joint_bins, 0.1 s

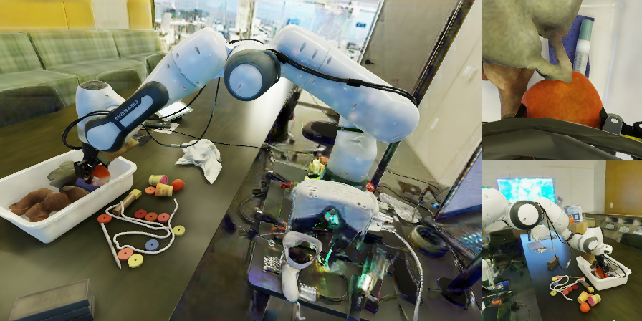R joints 14 67 -6 -65 2 144 13, 793 130 77, 21 -2 -98, -3 -100 1, 69. Camera 181 650 622, 17 -84 -52, -95 -28 14

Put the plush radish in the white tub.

128 128 128 129 128 127 128 86
